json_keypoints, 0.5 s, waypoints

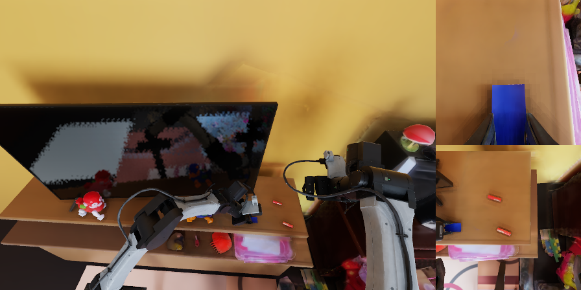R 281 -351 318, 48 1 -87, 3 -100 0, 98. L 308 -171 14, 0 -67 -75, -100 -4 4, 25. Camera -57 -34 836, 70 3 -71, 6 -100 2
{"right": {"points": [223.1, -351.9, 422.6, 279.7, -291.5, 317.5, 282.9, -409.7, 317.9]}, "left": {"points": [308.3, -90.7, 103.7, 285.7, -171.5, 15.1, 330.6, -169.7, 13.4]}}

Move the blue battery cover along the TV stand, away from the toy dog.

{"right": {"points": [223.1, -351.9, 422.7, 279.7, -291.5, 317.7, 282.9, -409.7, 318.0]}, "left": {"points": [308.4, -99.0, 94.8, 287.9, -182.0, 8.2, 329.2, -181.5, 7.8]}}
